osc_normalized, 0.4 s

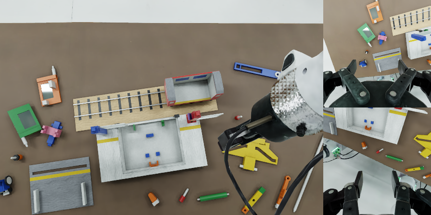R 454 -140 403, -29 24 -93, 28 -90 -33, 48. L 510 459 427, -4 -2 -100, -10 -99 2, 87. Camera 454 15 873, 15 -1 -99, 0 -100 1

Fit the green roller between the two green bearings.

[-0.197, -0.006, -0.003, -0.038, -0.118, 0.324, -0.10, 0.000, 0.000, 0.000, 0.000, 0.000, 0.000, -0.99]
